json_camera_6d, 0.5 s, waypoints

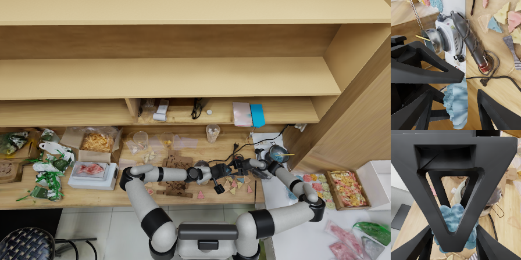R 180 220 1211, -82 37 43, -22 -91 36, 44. L 170 221 1205, 77 5 63, -60 40 69, 48. Camera 1346, 1 -55 -83
{"right": {"position": [0.180, 0.220, 1.211], "rotation": [-0.523, -0.197, -0.829, -0.222, -0.908, 0.356], "gripper": 0.044}, "left": {"position": [0.170, 0.221, 1.205], "rotation": [0.221, 0.914, -0.341, -0.597, 0.403, 0.694], "gripper": 0.048}}

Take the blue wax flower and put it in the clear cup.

{"right": {"position": [0.180, 0.221, 1.211], "rotation": [-0.523, -0.197, -0.829, -0.223, -0.907, 0.356], "gripper": 0.038}, "left": {"position": [0.170, 0.219, 1.208], "rotation": [0.224, 0.912, -0.343, -0.597, 0.407, 0.691], "gripper": 0.025}}
